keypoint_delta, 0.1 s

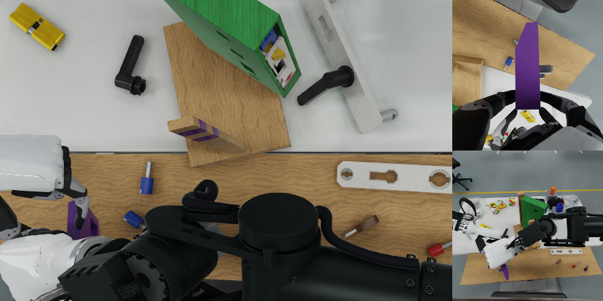R -299 598 -76, -19 97 13, -90 -11 -43, 18, tips -3 117 203, -4 156 208, -13 120 143, -34 125 144, -52 130 146. L -317 601 -39, 30 61 -74, 89 11 45, 30, tips 11 110 206, 12 161 211, 20 119 144, 41 125 145, 59 131 146. Camera 859, -21 97 8, 98 21 0

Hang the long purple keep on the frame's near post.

R500500500484498492516502508t500500500 L502507492497499498505500502t500500500i500500500m500500500
